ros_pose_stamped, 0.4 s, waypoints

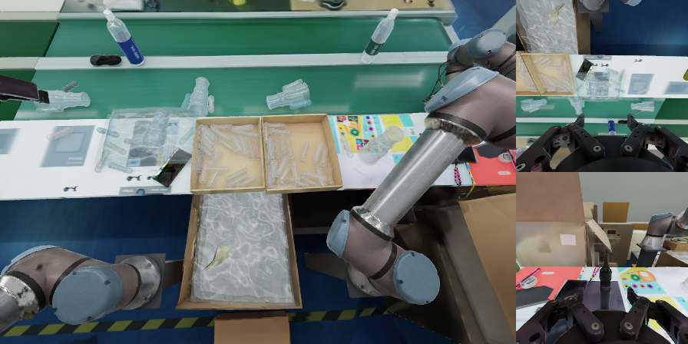R 472 -781 79, -86 1 -51, 1 100 0, 87. L 374 442 423, 48 0 -88, 0 100 0, 88. Camera 77 0 755, 36 -3 -93, -4 -100 2
right_pose: {position: {x: 0.4719, y: -0.7813, z: 0.0787}, orientation: {x: -0.005, y: -0.868, z: -0.002, w: 0.497}}
right_gripper: {position: 0.0872}
left_pose: {position: {x: 0.3736, y: 0.4425, z: 0.4227}, orientation: {x: -0.002, y: 0.969, z: -0.001, w: 0.249}}
left_gripper: {position: 0.0876}

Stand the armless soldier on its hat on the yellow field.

right_pose: {position: {x: 0.4873, y: -0.7803, z: 0.1046}, orientation: {x: -0.004, y: -0.867, z: -0.003, w: 0.498}}
right_gripper: {position: 0.0876}
